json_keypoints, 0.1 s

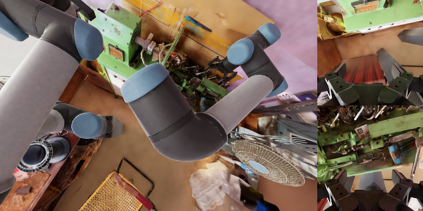R 258 -426 270, -10 8 -99, -65 -76 0, 83. L 332 234 318, 2 -2 -100, -65 -76 0, 85. Camera -33 26 828, 20 -21 -96, -4 -98 20
{"right": {"points": [270.2, -435.6, 389.1, 291.9, -387.1, 269.7, 224.9, -465.6, 270.3]}, "left": {"points": [329.2, 236.3, 437.6, 297.8, 194.4, 317.6, 365.7, 274.4, 317.7]}}

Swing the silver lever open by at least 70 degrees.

{"right": {"points": [234.9, -475.8, 357.6, 239.1, -437.7, 239.4, 197.5, -486.5, 239.7]}, "left": {"points": [329.2, 236.3, 437.5, 297.7, 194.4, 317.4, 365.6, 274.4, 317.6]}}
